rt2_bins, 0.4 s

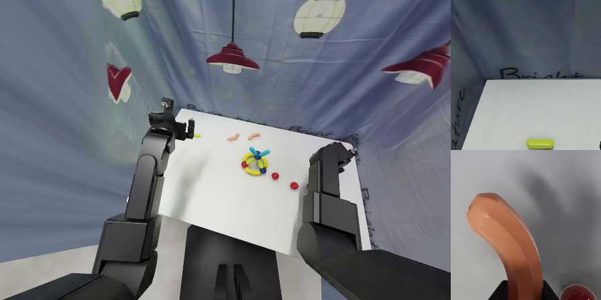R 461 -385 81, 8 -23 -97, -95 -30 -1, 19. L 589 203 266, 92 -6 -38, -13 -98 -15, 99. Base. Camera 220 26 672, 50 0 -87, 0 -100 -1

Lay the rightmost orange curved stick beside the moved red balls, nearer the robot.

0 76 132 124 126 132 165 243 128 128 128 128 128 128 2 128 128 128
